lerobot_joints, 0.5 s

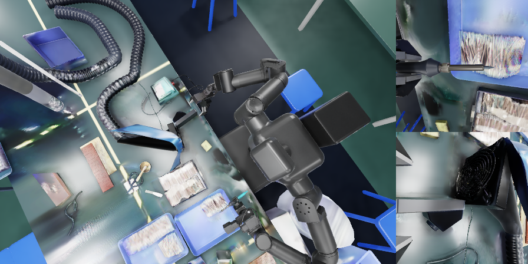R joints 69 -11 -50 -139 -28 34 31, 150 -456 128, 66 7 -75, 10 -99 0, 95. L joints -46 75 -72 -132 152 29 52, 238 131 150, -8 -46 -88, 10 -89 45, 21. Camera 341 -102 1505, -9 -16 -98, -85 52 0
{"right_j1.pos": 68.8, "right_j2.pos": -11.4, "right_j3.pos": -49.7, "right_j4.pos": -138.7, "right_j5.pos": -28.5, "right_j6.pos": 33.7, "right_j7.pos": 31.4, "right_grip.pos": 89, "left_j1.pos": -46.5, "left_j2.pos": 74.9, "left_j3.pos": -71.9, "left_j4.pos": -131.9, "left_j5.pos": 151.5, "left_j6.pos": 29.0, "left_j7.pos": 52.5, "left_grip.pos": 20}

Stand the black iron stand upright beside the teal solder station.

{"right_j1.pos": 72.9, "right_j2.pos": -13.6, "right_j3.pos": -48.5, "right_j4.pos": -138.0, "right_j5.pos": -32.6, "right_j6.pos": 31.1, "right_j7.pos": 26.2, "right_grip.pos": 88, "left_j1.pos": -46.5, "left_j2.pos": 74.9, "left_j3.pos": -71.9, "left_j4.pos": -131.9, "left_j5.pos": 151.5, "left_j6.pos": 29.0, "left_j7.pos": 52.5, "left_grip.pos": 0}
